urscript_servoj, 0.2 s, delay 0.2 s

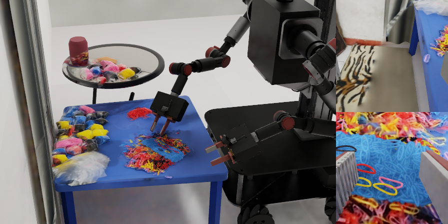R joints 134 -106 -114 -52 20 52 -20, 529 69 64, 54 52 -66, 70 -71 1, 42. L joints -49 -89 107 -141 28 34 -20, 390 397 141, 93 -1 -37, -1 -100 1, 70. Camera 810 1720 1118, -17 -85 -50, -98 19 0
servoj([2.3383, -1.8570, -1.9880, -0.9113, 0.3532, 0.9012, -0.3536]) # right
rq_move(102) # right
servoj([-0.8603, -1.5470, 1.8609, -2.4555, 0.4931, 0.6015, -0.3484]) # left
rq_move(0) # left

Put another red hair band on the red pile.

servoj([2.4470, -1.8874, -2.0086, -0.6434, 0.6005, 0.8171, -0.6287]) # right
rq_move(103) # right
